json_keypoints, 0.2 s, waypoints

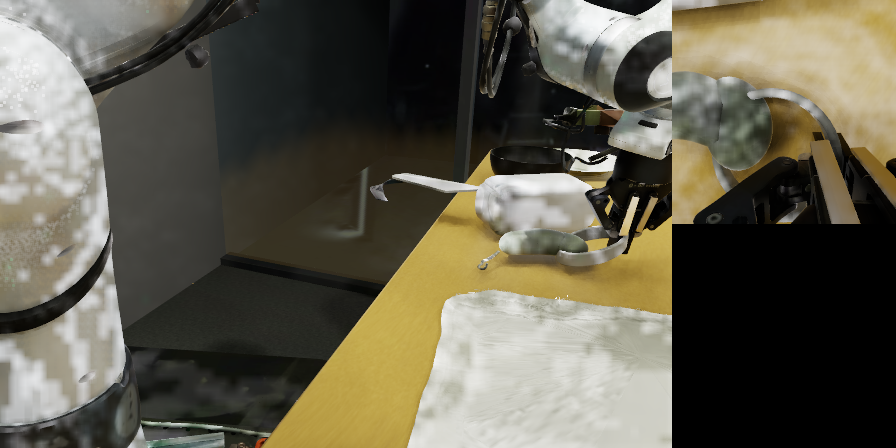R 428 -597 37, 21 2 -98, 6 -100 0, 10. Camera -327 -229 344, 93 5 -35, 5 -100 0
{"arm": {"points": [402.8, -598.7, 154.2, 427.3, -581.9, 37.0, 429.0, -611.6, 36.9]}}

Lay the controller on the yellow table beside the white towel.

{"arm": {"points": [404.5, -601.1, 153.5, 428.6, -589.7, 36.1, 429.8, -609.7, 36.1]}}
